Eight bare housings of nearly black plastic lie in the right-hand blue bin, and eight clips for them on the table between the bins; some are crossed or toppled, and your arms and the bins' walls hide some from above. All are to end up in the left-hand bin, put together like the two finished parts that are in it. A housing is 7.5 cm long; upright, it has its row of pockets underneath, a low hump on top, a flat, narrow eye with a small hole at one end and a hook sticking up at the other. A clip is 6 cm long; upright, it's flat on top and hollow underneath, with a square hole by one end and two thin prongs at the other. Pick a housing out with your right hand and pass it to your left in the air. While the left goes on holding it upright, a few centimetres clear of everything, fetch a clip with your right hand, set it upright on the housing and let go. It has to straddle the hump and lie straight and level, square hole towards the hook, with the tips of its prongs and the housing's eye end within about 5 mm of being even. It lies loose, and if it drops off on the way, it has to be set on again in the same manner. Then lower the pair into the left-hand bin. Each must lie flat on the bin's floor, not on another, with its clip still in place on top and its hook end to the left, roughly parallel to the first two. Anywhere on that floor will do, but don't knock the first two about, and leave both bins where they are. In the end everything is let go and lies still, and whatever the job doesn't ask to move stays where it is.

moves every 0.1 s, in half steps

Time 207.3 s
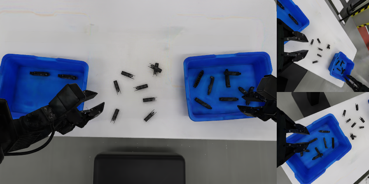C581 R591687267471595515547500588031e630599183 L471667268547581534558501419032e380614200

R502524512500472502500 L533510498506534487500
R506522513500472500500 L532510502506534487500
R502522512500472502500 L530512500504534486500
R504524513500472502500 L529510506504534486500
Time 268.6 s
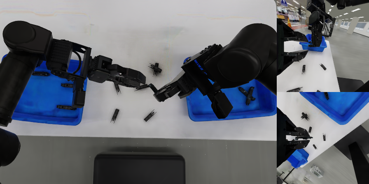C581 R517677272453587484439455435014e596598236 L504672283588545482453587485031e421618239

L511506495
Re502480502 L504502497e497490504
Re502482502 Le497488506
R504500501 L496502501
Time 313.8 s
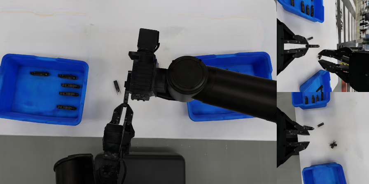C581 R504674275501600499599499487025e581594244 L489683264512562577599499485013e412652169

R559516512496526501500 L451492508498528502490
R555514513496524501500 L450490512499522504490
R555512511496524501500 L454494510497524504490
R561514514496526501500 L453496508498530502490
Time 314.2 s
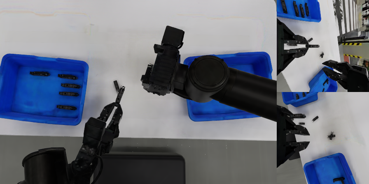C581 R516677278500600496595499468025e590596240 L480682265529565571593498463013e394639173

R555512513496524501500 L448496513499522504490
R553512513496524503500e536522474 L453498508497522504490
R560514516496528503500e538526471 L453502508496528503490
R557516514496526503500 L450502512497524506490
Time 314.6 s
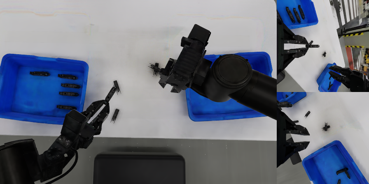C581 R528680281497600493588499452025e598599235 L472682267540566563585499447013e381623176

R555514513496524503500 L450502510499524504490
R560514516496526503500 L449502507497528504490
R556512516498524502500 L451506508497522506490
R554512515498524502500e526520473 L452504510499522506490
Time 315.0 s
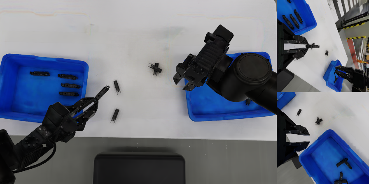C581 R539683284494599491578499438025e603600230 L463681268550568554573499432013e374607179

R560514516497528504500e526524469 L449506505497530506490
R557514514497526504500 L450504510497524506490
R555512513497526504500 L450504510497522506490
R560514518497528506500 L449506505497528504490
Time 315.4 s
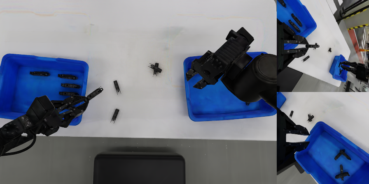C581 R550686286490599491566500425025e608603226 L455681269559570541558499419013e371595184

R558514516497524504500 L450506510499524506490
R559512514497524504500e513524476 L451508506499524506490
R560512516497528504500e514528474 L451502508497528504490e502534484
R557516514497526504500 L450502512499522506490
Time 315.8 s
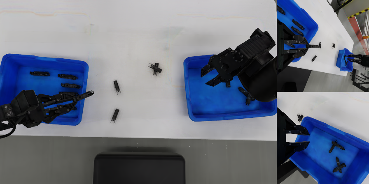C581 R563689289486599491551500414025e611606221 L445682269563572528541499409013e371595184

R554514515497524504500 L453500516499520504490
R560514518497528506500 L450500512499528504490e509552495
R558512516499524504500e507520481 L456500514500522502490
R559512514499524504500e505526478 L456510514501522504490
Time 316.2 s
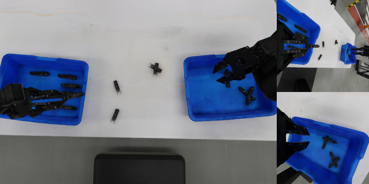C581 R574692293482598493536500407025e613608218 L436682271565574516523500403013e373604184

R559516514499528506500 L450524512501526504490
R555514513499524504500 L458524513499522504490
R556512516499524504500 L456528512499522504490
R554512515499524506500e495524491 L456530512499524504490
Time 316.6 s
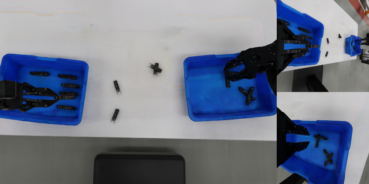C581 R585695296478597496520500402025e613611216 L428688272565576503504500400013e377614188

R555514513499524504500e491530491 L456534510499520504490
R525510507499514504500 L474518511500510502490
R515510506500510502500 L483520506500506502490
R515512508500508502500 L486526502500508502490
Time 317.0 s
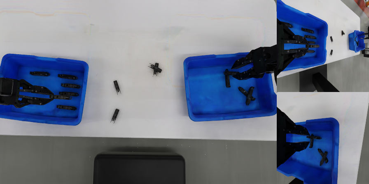C581 R592697297476597498510500400025e612615215 L423692273564577497495501400013e381620193

R517514506500508502500e488522498 L488528500500506502490
R513510506500506502500e488524496 L490522503500504500490
R506510503501506504500 L490518501498504500490
R510508503502506502500 L492516501498504502490
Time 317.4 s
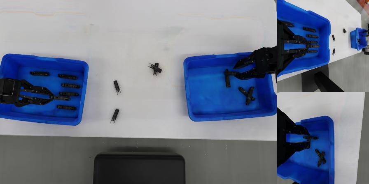C581 R594700298475597499506500400025e610618215 L421696273564577495492501400013e384624196

R510506503 L492514501
R511506506500506502500 L492516499500504502490
R507506507e490516503 L492516497
R503500506e492514499 L496510499
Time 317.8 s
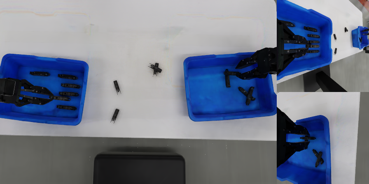C581 R597701298475597499503500400025e609619215 L420699274563577494489501401013e386625198

R496498501 L498506500
L498504498
L498502498
L498502498
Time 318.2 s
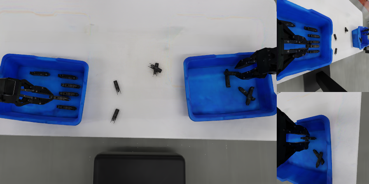C581 R596701298474597499503500400025e609620215 L420699274563577494489501401013e386625198

hold
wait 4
R500516502501502496500 L498516500
R502528502499502492500 L498528500
R496530497499500492500 L498528498
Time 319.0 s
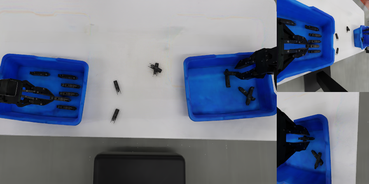C581 R597704299477597500502500400025e608620215 L419703273563578493489500401013e387627199

R496524499 L498522500
R496520499 L500518502
R496518497 L502516500
R498516498 L500512500500500500509
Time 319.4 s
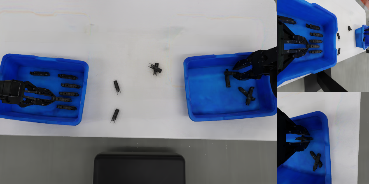C581 R597707299478598500501500400025e607621216 L419706273563578493489500401013e389628201

R498514498 L500512500
R498510500 L502508502501502504500
R496506499e492510501 L502504500501502508500
R498502500500500500476e492510499 L500502500502500514500
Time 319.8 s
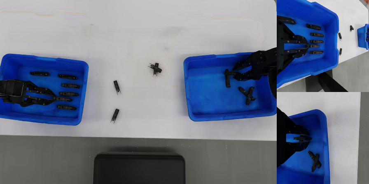C581 R597709299479598500501500400021e606622216 L419707274559580494489500401014e389628200

R494502501500500502476 L498504498501500520500
R496502501500500500484 L501504494503502527500
R496500501500500500488 L505504495504502531500
R498500502500500500488 L505504493504502531500
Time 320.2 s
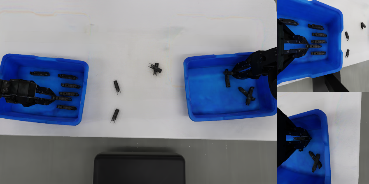C581 R597709299479598500501500400013e606623216 L418708274542591496490501400014e384624196

R498502500500500500488 L507502493502502531500
L507504493502502531500
L509504495504504531500
L506502497503504527500
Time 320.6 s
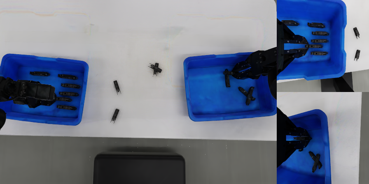C581 R597709299479598500501500400013e605623216 L418709274520598498490500401014e383623195

L506500497501502522500
L506502497502500516500
L508502497503502510500
L506502497499502504514
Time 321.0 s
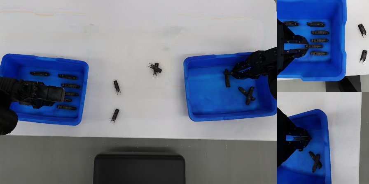C581 R597709299479598500501500400013e605623216 L418709273509600499489500401015e384624196

L504500499
hold
L502500498500500500493
L502500498500500500490
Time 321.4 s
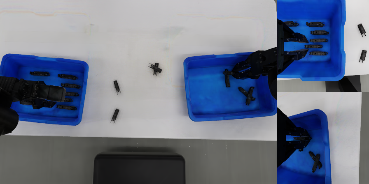C581 R597709299479598500501500400013e605623216 L418709274509600499489500401022e384624197

L500502498500500500492
hold
hold
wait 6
R498482500 L500490500
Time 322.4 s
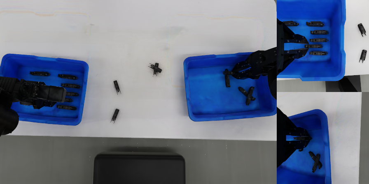C581 R596709299479598500501500400013e606623216 L418709273509600499489500401017e384624196

R494464499 L500480500
R482452500500494498490 L500468502
R470450498503490496490 L499462504
R452452496503486496490 L499454504
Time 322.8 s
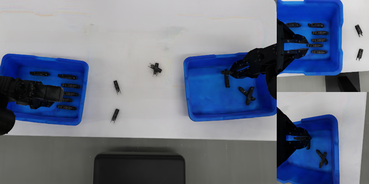C581 R590701298480598499506500400013e608622214 L418703273509600498489499401017e383622196

R446454493501484496490 L499448504
R442458494501484496490 L528454504501492492514
R444460495503484494490 L558462502500482484514
R456468498503488496490 L559476498500484484511
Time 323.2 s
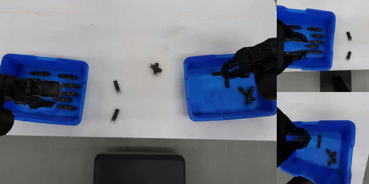C581 R579693296483598497517499401013e608621214 L424695273516599499497500400029e382621196

R454472498503486496490e505480511 L557478497500484484500
R450472495503486496490e504478515 L563474498501480480500
R458474496503486496490 L557476499502484482500
R456480496503486496490 L555476497504484484500
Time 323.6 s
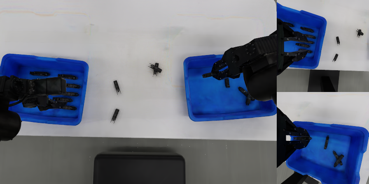C581 R569690294485599496526500403013e608619216 L435691272527596503510500401031e384624195

R446482495503486494490 L565472497504480482500
R448484495503486496490e493484519 L557476497502486484500
R450488495503486496490e493480523 L557476497502486482500
R450488497503486494490 L563472498505480480500
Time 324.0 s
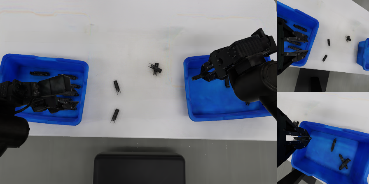C581 R558688292489599496535500406013e606618220 L447687272538592509523500403031e387629193

R450490497503486496490 L557476495504484484500
R448490495503486496490 L557478497506484485500
R444488495503484494490e482480528 L565476499507478481500
R448490495503486496490e486474528 L557480494504484482500
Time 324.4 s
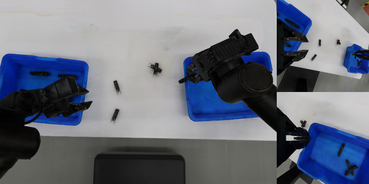C581 R547687291491600496544500410013e602617224 L459682271547587518536500407031e393636191

R452488498503486494490 L557482495506484485500
R444490495503484494490 L565484499508478483500
R448490495503486496490 L555486495508486485500
R452490496503486496490e480478526 L553486495508484485500
